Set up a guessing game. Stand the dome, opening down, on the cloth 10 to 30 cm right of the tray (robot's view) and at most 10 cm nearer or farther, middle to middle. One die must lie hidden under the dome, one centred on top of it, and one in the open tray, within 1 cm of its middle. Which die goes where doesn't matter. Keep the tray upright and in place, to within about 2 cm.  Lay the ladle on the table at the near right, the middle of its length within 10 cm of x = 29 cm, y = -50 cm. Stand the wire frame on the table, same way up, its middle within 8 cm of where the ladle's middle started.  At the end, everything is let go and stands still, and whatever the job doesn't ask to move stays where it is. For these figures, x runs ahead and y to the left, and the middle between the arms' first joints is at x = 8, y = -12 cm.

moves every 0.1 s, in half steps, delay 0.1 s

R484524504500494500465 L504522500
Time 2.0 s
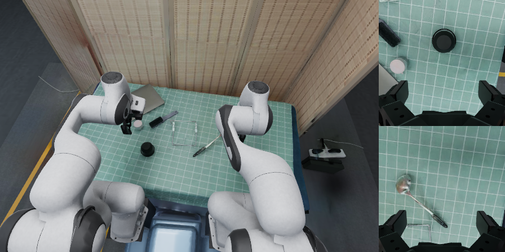C560 R564714364501600501492501400085e555633245 L439716373498600501493501400085e432632254

R471548510500488500465 L506544499
R460566514500484500469 L510560501
R465564515500482500478 L511556503
R465556515501480502487 L511550503
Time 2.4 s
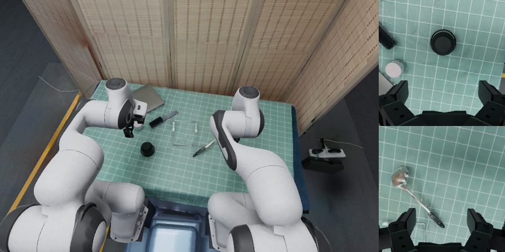C560 R558724365502600501502501400059e556631248 L441725373498600501493501400085e432631257

R464558514499478503500 L512552500
R464560514498478501500 L511556499499498498500
R465560515500478500500 L512554500
R463558516501476502500 L511552503
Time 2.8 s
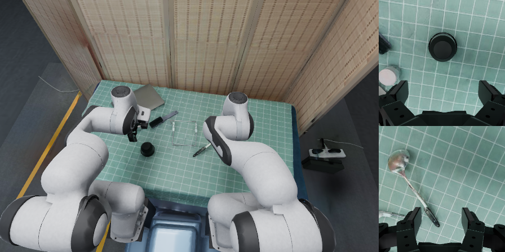C560 R551736368501600500518500402050e558628257 L442736373498600500493500400085e432629261

R463560512501476502500 L511554503
R464560514500478500500 L509556500
R464560514500478500500 L510554501501500497500
R464560514498478501500 L512552500
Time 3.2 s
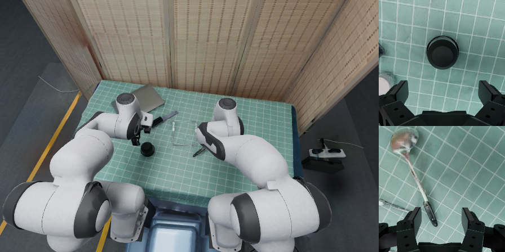C560 R543748370501600500536500407050e558625268 L444747373498600500493500400085e433627269

R467558514498478501500 L512552500
R467552514501482502500 L510550501
R471544514501486502500 L508542502
R477536508500488500500 L508532502
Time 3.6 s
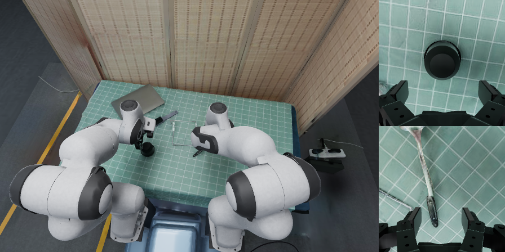C560 R536759372500600500549500413050e556624282 L446757372499600500493500400085e434625278

R488520507 L504516500
R491516508500496500500 L504514500
R491516505 L503516501
R489520504500496500500 L504520502
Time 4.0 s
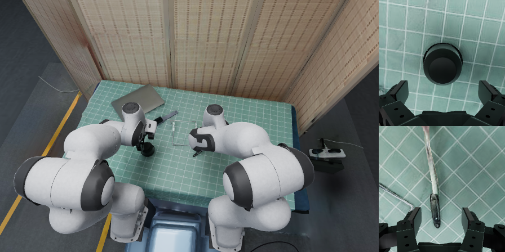C560 R534764373500600500553500415050e555625288 L447761372499600500493500400085e434624283

R488518507 L504516502499498498500
R492512507500496500500 L503510501
R494512506 L504510500
R491514505500496500500 L503512501
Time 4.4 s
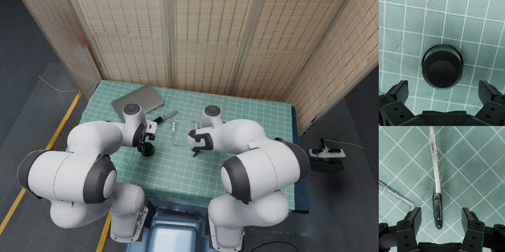C560 R532767374500600500556499417050e554625292 L447764372500600500494500400085e435624286

R491514505 L503514501
R495508503 L503508501
R499504503
hold
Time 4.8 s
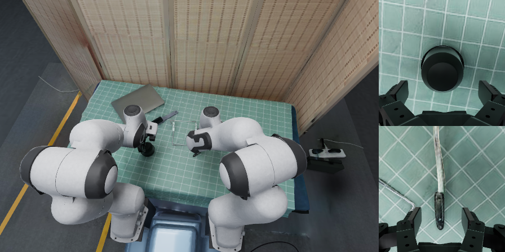C560 R530769374500600499557499418050e553626295 L447766372500600500494500400085e435624289

hold
R498524504 L501522502
R495546503 L501544502
R497560502 L500558500
R498548504 L499548503
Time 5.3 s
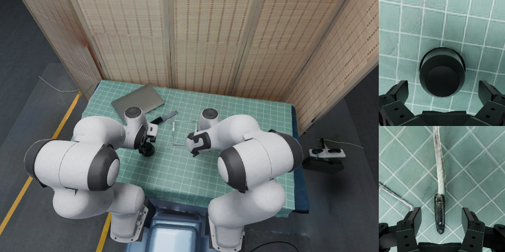C560 R530775374500600499557499418050e552627300 L448772372500600500494500400085e436624295

R500532504 L498532504
R502514503 L498516504
R502516503 L499514503
R502516503 L499514503
